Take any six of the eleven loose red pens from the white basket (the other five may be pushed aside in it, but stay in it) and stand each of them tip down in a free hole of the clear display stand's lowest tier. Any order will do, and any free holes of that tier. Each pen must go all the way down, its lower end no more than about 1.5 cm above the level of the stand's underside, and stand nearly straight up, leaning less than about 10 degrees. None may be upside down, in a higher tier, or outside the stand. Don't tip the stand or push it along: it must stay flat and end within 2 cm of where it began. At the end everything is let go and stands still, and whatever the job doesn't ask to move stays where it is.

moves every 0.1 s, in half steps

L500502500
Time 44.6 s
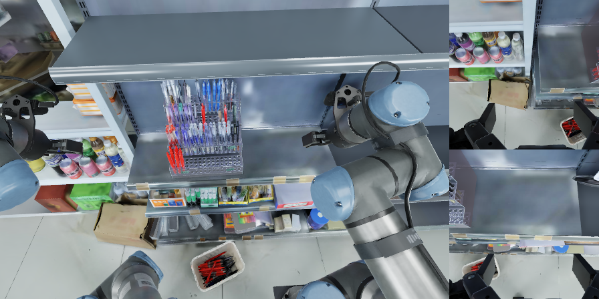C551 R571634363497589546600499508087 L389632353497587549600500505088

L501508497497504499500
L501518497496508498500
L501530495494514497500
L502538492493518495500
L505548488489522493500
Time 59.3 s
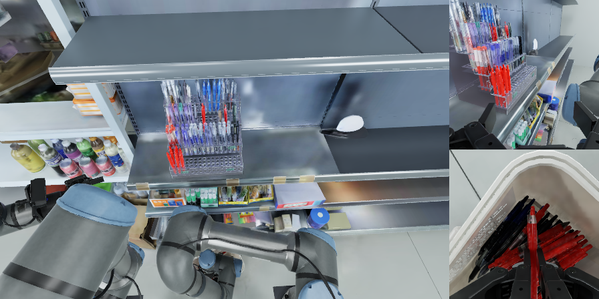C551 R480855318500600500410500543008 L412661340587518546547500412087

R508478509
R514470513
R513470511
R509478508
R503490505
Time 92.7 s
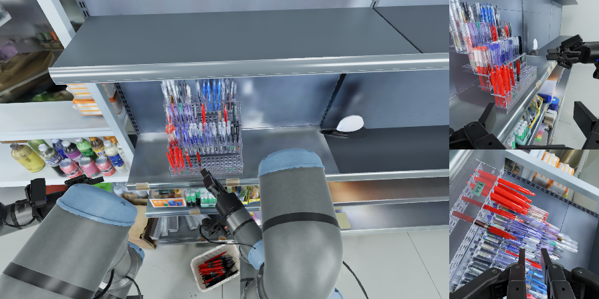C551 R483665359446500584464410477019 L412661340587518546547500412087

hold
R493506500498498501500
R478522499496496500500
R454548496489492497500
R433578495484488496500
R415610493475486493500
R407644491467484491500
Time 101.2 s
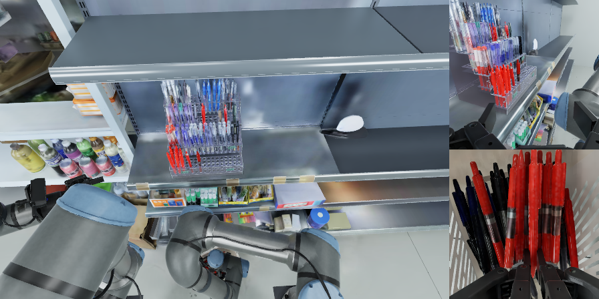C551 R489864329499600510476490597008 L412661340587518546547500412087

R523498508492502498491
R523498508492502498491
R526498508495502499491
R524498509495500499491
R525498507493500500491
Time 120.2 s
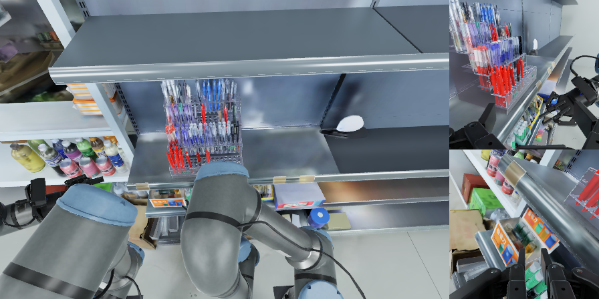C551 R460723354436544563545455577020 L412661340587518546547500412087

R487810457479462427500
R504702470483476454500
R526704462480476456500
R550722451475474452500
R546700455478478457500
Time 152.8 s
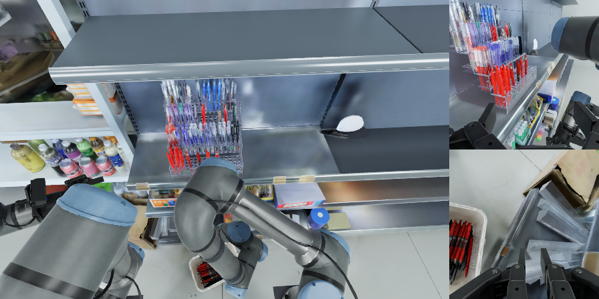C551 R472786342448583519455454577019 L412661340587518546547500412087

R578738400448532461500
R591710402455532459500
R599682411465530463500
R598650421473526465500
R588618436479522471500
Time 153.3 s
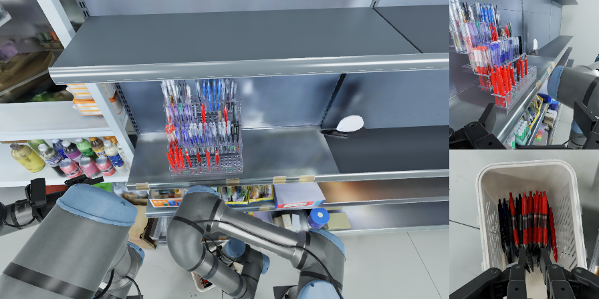C551 R491827324474597501467490594019 L412661340587518546547500412087

R567586452484516477500
R543550471490512487500
R520522486497504495500
R504506495
hold
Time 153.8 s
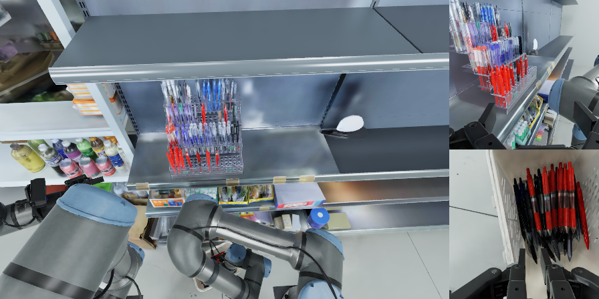C551 R500838317485599496474500597019 L412661340587518546547500412087

hold
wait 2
R497506499
R486520496497496495500
R471542494493492492500
R451558491491488489500
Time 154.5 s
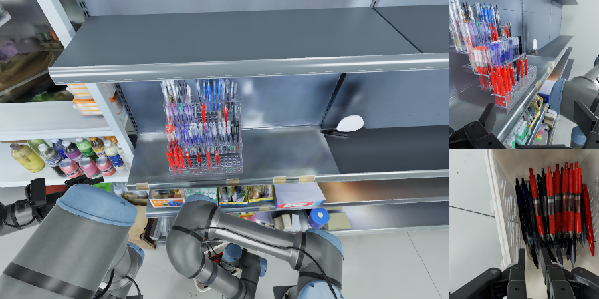C551 R497843317488599493471503596019 L412661340587518546547500412087

R436566488490486487500
R428568486488486484500
R419564484487484485500
R418556485487484485500
R422544485488484486500
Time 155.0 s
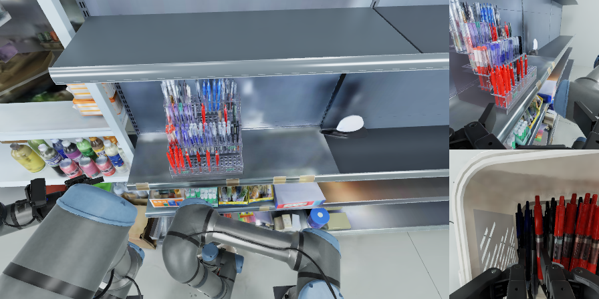C551 R483857314501599484462515591019 L412661340587518546547500412087

R429532488490488487500
R443520489492490491500
R461510492494494494500
R482502497
R493500500
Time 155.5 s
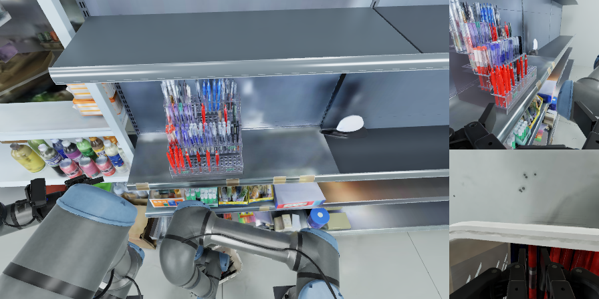C551 R472862311509597479458523588019 L412661340587518546547500412087

R496498500
R496498500
R496498500
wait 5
R502504499503500501494
R501508497503500501494
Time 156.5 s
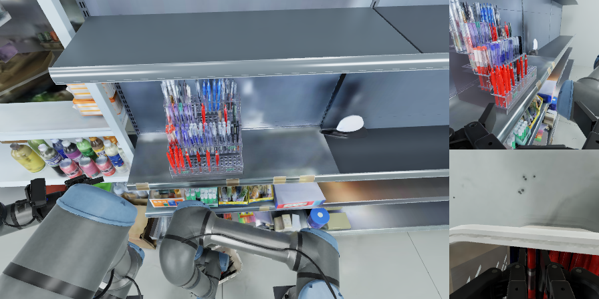C551 R471862311509597479458523588019 L412661340587518546547500412087

R503512498502500499494
R507514496
R505510497
R505508497
R503508498
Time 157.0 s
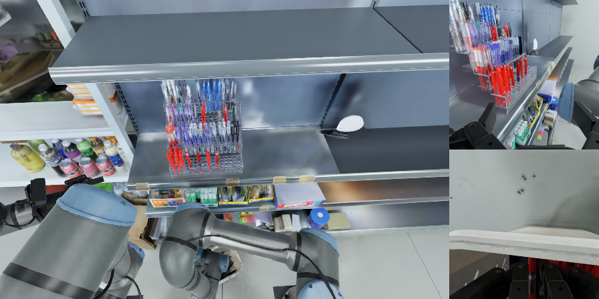C551 R472863311509597479458522588013 L412661340587518546547500412087

R505510497
R505510497
R505508497
R503508498
R503508498
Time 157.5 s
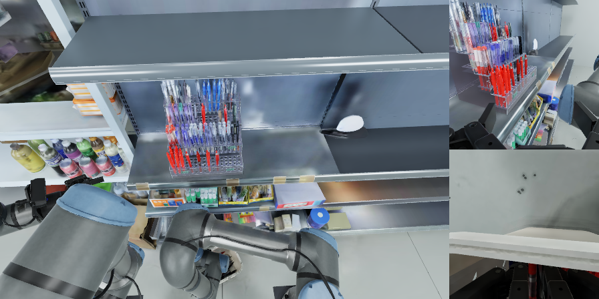C551 R472865311509597479458522588013 L412661340587518546547500412087

R503506498
R505506497
R503506498
R503508498
R503508498
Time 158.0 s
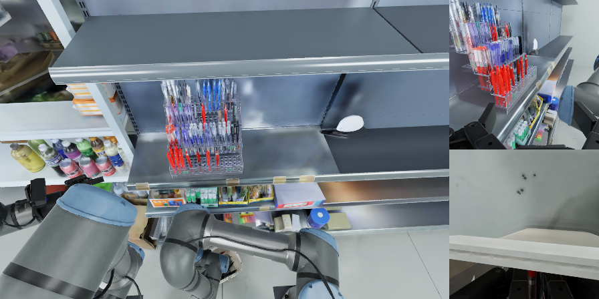C551 R472866310509597479458522588013 L412661340587518546547500412087

R505508497
R505506497
R503506498
R503506498
R503506498
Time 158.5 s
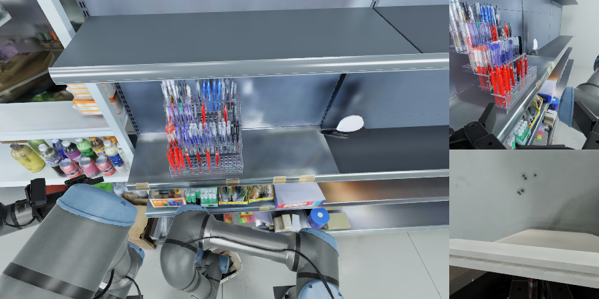C551 R472867310509597479458522588013 L412661340587518546547500412087

R504506500
R504504500
R504504500
R505502501
R505502501
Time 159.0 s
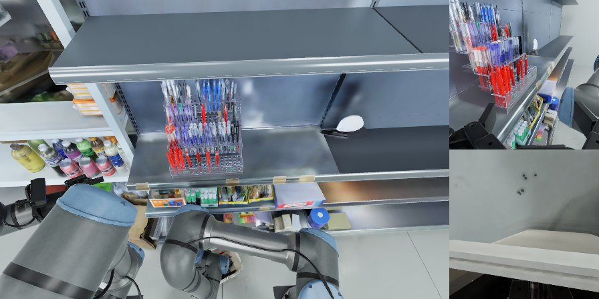C551 R472867310509597479458522588013 L412661340587518546547500412087

R504502500
R504502500
hold
hold
hold
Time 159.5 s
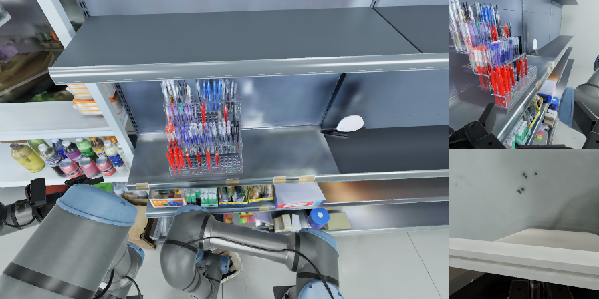C551 R472867310509597479458522588013 L412661340587518546547500412087

R502502499
R501504497
hold
R499500498501500502486
R498500501501500502486
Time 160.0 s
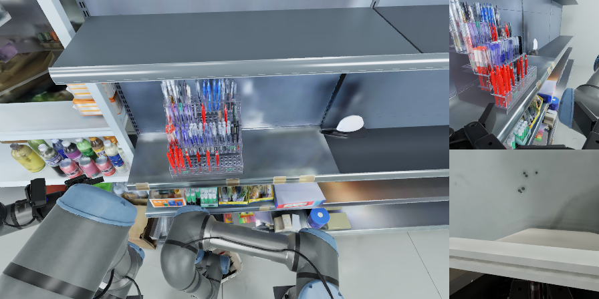C551 R473868310509598480458522588011 L412661340587518546547500412087

R500500500501500502488
R499500498500500500490
R500500500500500500490
R500500500500500500490
hold
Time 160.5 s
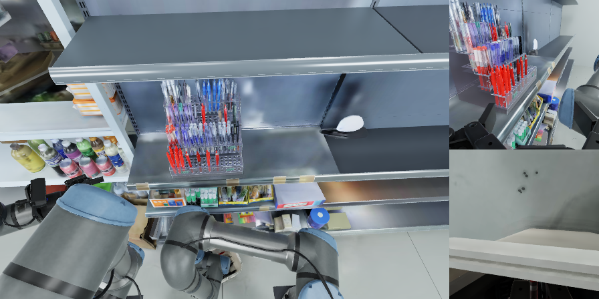C551 R473868310509598480458522588010 L412661340587518546547500412087

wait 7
R498488501
R498476504
R496472505
R502474511
R507474512
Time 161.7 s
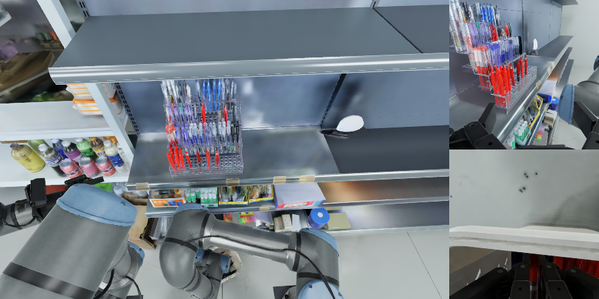C551 R473863311509598480458522588010 L412661340587518546547500412087

R509474516
R509474516
R509474516
R511472515
R511474515
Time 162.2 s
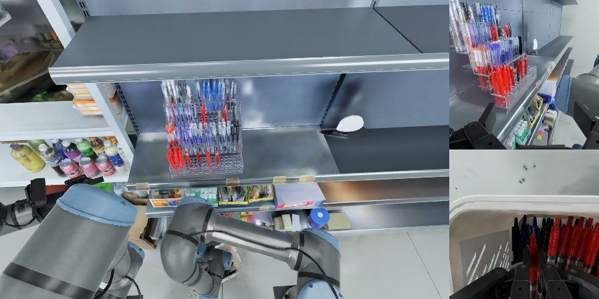C551 R476858314509598480458522588010 L412661340587518546547500412087

R511474515
R509474516
R503482510
R500492504
hold
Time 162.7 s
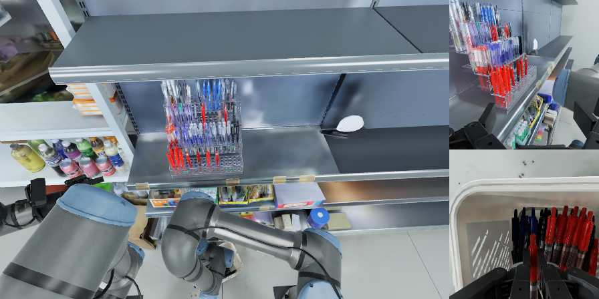C551 R477854316508598480458522588010 L412661340587518546547500412087

hold
R491492505501500502490
R472468519508502507490
R442432540517504513490
R414392559529508523490
R392352573536512530490
R379310583543518538490
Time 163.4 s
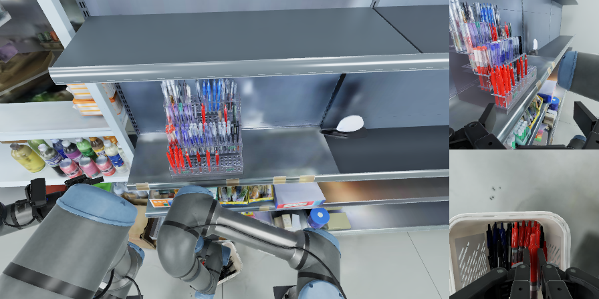C551 R465837325496600495460503592010 L412661340587518546547500412087

R376268590545524546490
R383228590547528554490
R429314557528518537490
R443294553528522541490
R457256554530528552490
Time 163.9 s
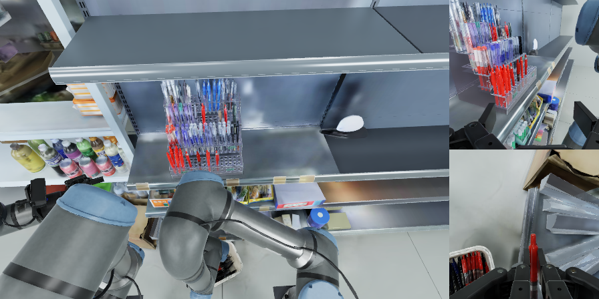C551 R444792342467591525480467592010 L412661340587518546547500412087

R464278546527526547490
R488270539524528551490
R517246538522532559490
R519270533519528554490
R545280527515528554490
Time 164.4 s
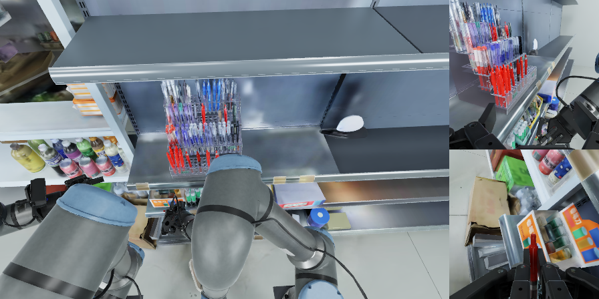C551 R442732353442561554523449583010 L412661340587518546547500412087

R576270523514532561490
R569294520511528556490
R588316516508526553490
R615322515503526558490
R667276517504536579490
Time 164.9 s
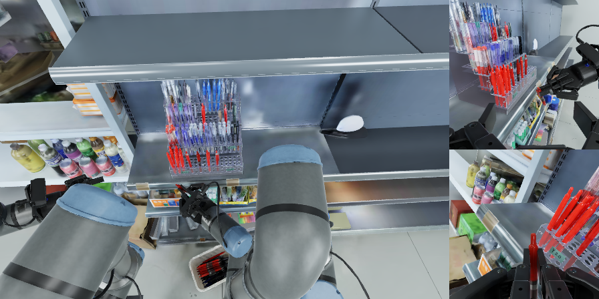C551 R464683357437526573564464568010 L412661340587518546547500412087

R667322514501530573490
R655364513497526564490
R635402510497520550490
R605434506497514539490
R566464503498508524490
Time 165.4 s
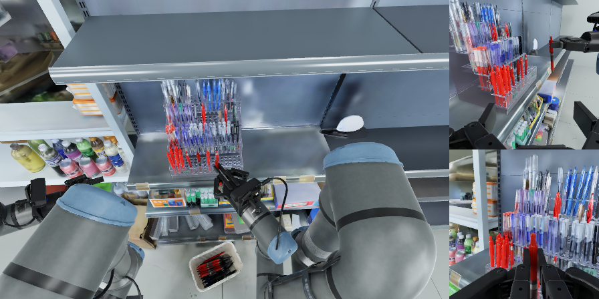C551 R495657360445501583583497555010 L412661340587518546547500412087

R529486502497504511490
R505496501
hold
hold
hold
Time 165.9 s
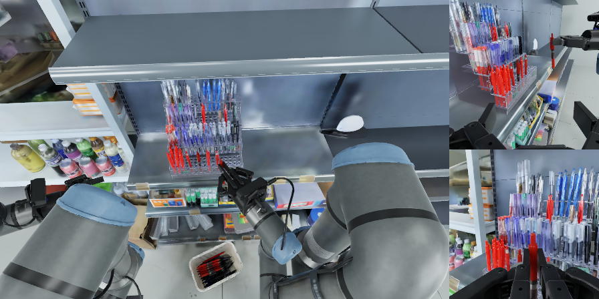C551 R497656360446501584584500554010 L412661340587518546547500412087

hold
R498500504
R493500520502500503490
R490502543503500505490
R490504568506500506490
R500510585507500505490
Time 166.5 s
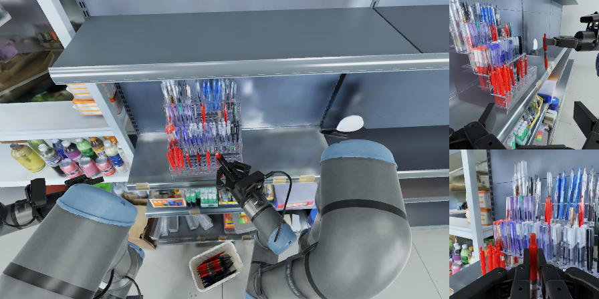C551 R496656368445497584584502555010 L412661340587518546547500412087

R514516596510500506490
R527522595512500505490
R532522581511500503490
R526518554507500500490
R514510524
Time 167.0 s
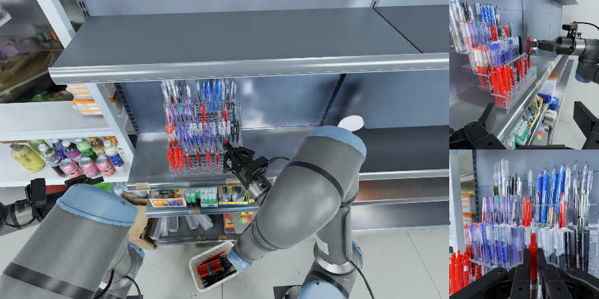C551 R501660385446489583584500555010 L412661340587518546547500412087

R503504505
hold
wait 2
R500510500
R499518498499502498490
R499528498
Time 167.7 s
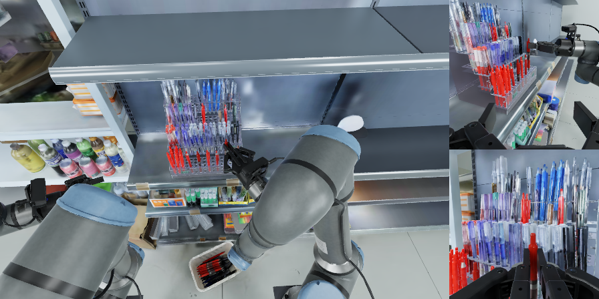C551 R501662386446489584584500554010 L412661340587518546547500412087

R499530498
R500522500
R500522500
R500524500
R500522500
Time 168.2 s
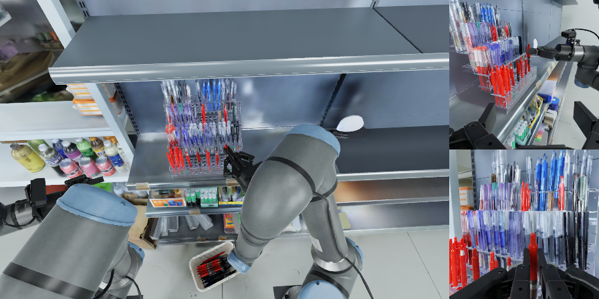C551 R501668386446490584584500554010 L412661340587518546547500412087

R500522500
R500524500
R500522500
R498520501
R498520501
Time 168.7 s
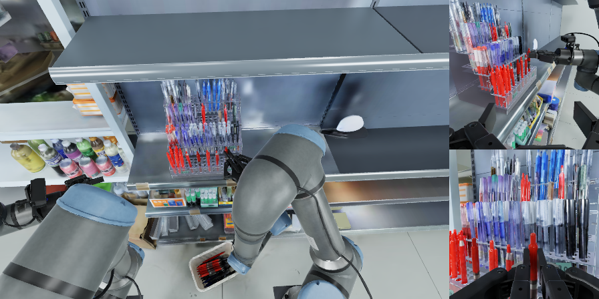C551 R501673386446490584584500554009 L412661340587518546547500412087

R498522501
R500518500
R500516500
R500514500
R500512500
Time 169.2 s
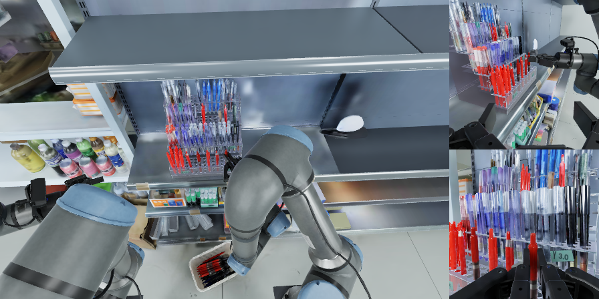C551 R501676386446490584584500554009 L412661340587518546547500412087

R500506500
hold
R498502501499498498514
R498502501499498498510
R498502501498500501510
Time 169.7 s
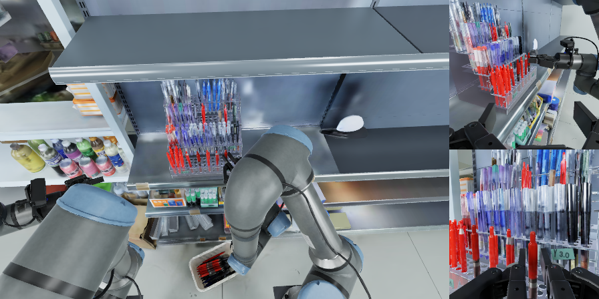C551 R501677386446490583584499555019 L412661340587518546547500412087

hold
hold
hold
hold
hold
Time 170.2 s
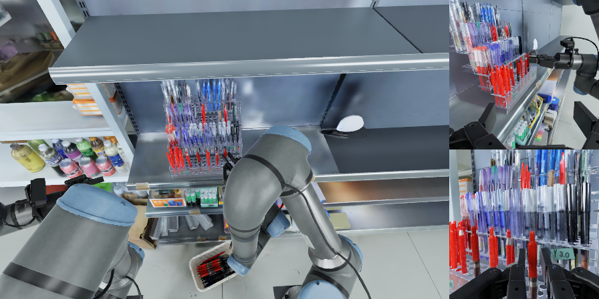C551 R501677386446490584584500554019 L412661340587518546547500412087

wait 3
R504500495
R506498490
R508498486
R506498487
R507496489
R505496493
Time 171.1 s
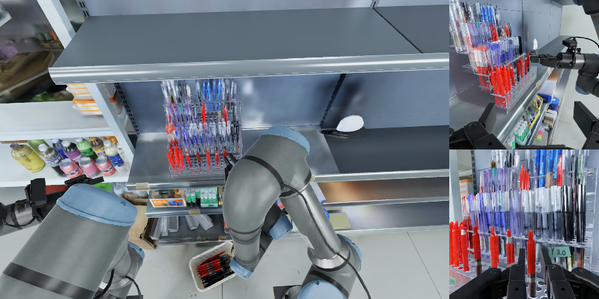C551 R503677383446490584584501554019 L412661340587518546547500412087

R506488490
R508480486
R510474481
R508482486
R503490494
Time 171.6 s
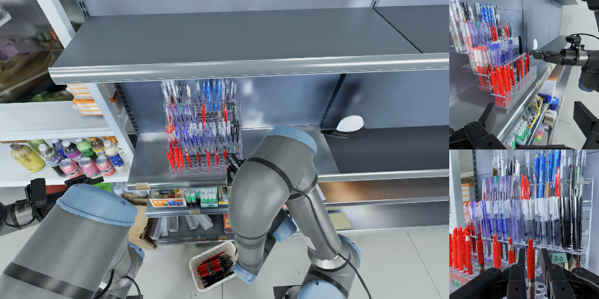C551 R504673381446490584584501554019 L412661340587518546547500412087

hold
hold
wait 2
R494496494
R477490481496500498500
R455480461494498497500
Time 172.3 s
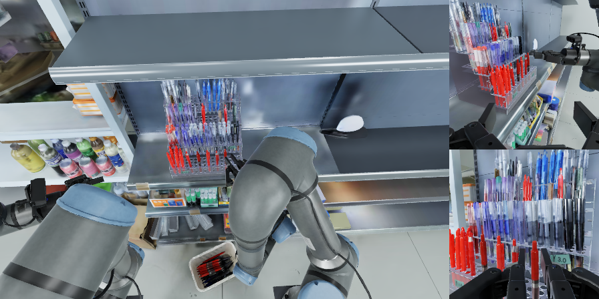C551 R502672379446491584584500554019 L412661340587518546547500412087

R441474442491498496500
R440470428491498496500
R448472421490500494500
R460474426493500495500
R473480437495500496500
